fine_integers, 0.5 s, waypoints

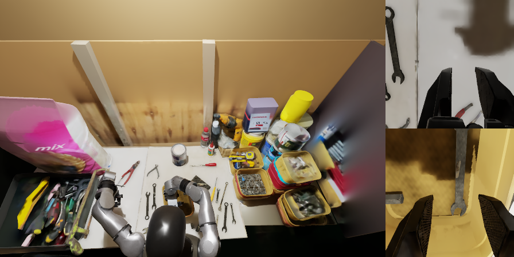R 253 49 77, -4 5 -100, -27 96 6, 43. L 206 336 132, -18 -4 -98, -18 98 -1, 22. Camera -50 -61 1051, 66 0 -75, 3 -100 2
25294,4929,7682,4237,-30824,-856,4263,20608,33580,13194,2640,-29497,351,2159

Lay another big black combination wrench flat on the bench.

25641,5081,1489,4185,-30964,-349,4372,20605,33590,13194,2638,-29500,347,2066
